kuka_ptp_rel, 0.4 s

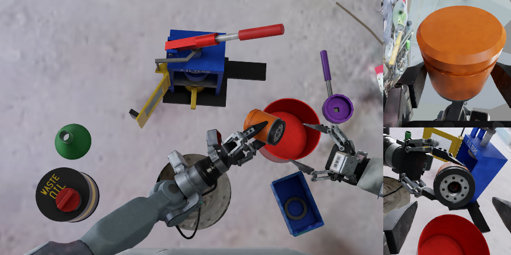R joints -46 5 -48 103 18 37 0, 300 -213 274, 45 78 -42, 88 -32 35, 86. L joints 61 -72 29 -67 -114 17 48, 337 -152 241, 54 -81 21, 18 36 92, 66. Camera 127 26 1329, 19 0 -98, 0 -100 0

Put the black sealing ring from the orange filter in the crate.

R: PTP_REL {A1 0.32, A2 1.42, A3 0.19, A4 -0.23, A5 -0.06, A6 -1.38, A7 -0.17}
R: GRIP(84.8)
L: PTP_REL {A1 -0.09, A2 0.05, A3 0.22, A4 -0.04, A5 -0.21, A6 -0.14, A7 0.01}
L: GRIP(25.0)
